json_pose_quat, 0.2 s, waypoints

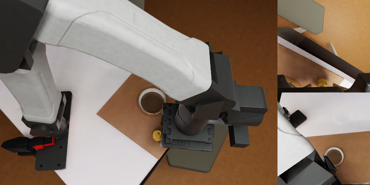R 263 -36 35, 3 0 -100, -14 -99 0, 46. Camera 194 -181 536, 3 45 -89, 100 -6 1
{"arm": {"position": [0.263, -0.036, 0.035], "rotation": [0.001, 0.997, -0.072, 0.014], "gripper": 0.046}}

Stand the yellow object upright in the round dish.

{"arm": {"position": [0.254, -0.035, 0.021], "rotation": [-0.003, 0.998, -0.068, -0.007]}}
